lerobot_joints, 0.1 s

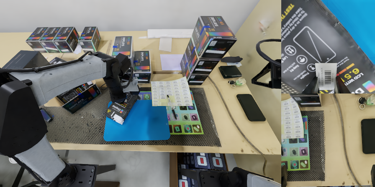R joints -14 78 97 -84 -6 -12, 274 -358 297, 44 1 -90, -1 -100 -1, 98. L joints -27 113 86 -64 4 43, 320 131 63, -4 -6 -100, -94 -34 6, 20. Camera 61 11 560, 52 4 -85, 4 -100 -2
{"right_j1.pos": -14.0, "right_j2.pos": 77.8, "right_j3.pos": 97.4, "right_j4.pos": -84.3, "right_j5.pos": -6.4, "right_j6.pos": -11.9, "right_grip.pos": 100, "left_j1.pos": -27.3, "left_j2.pos": 112.7, "left_j3.pos": 86.0, "left_j4.pos": -63.6, "left_j5.pos": 4.5, "left_j6.pos": 43.1, "left_grip.pos": 20}

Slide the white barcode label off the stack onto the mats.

{"right_j1.pos": -14.0, "right_j2.pos": 77.8, "right_j3.pos": 97.4, "right_j4.pos": -84.3, "right_j5.pos": -6.4, "right_j6.pos": -11.9, "right_grip.pos": 100, "left_j1.pos": -28.2, "left_j2.pos": 103.9, "left_j3.pos": 80.0, "left_j4.pos": -65.0, "left_j5.pos": 3.4, "left_j6.pos": 28.7, "left_grip.pos": 18}
